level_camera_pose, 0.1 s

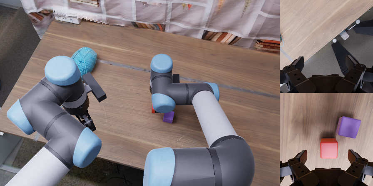R 76 1067 551, 0 100 0, -3 0 -100, 85. L -185 827 365, -1 100 0, 58 1 -81, 85. Camera 1132, 0 87 49, 100 0 0
R519767388500600500497500400085 L454707341499600500558501419085

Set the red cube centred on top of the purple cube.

R519768388500600499497499400064
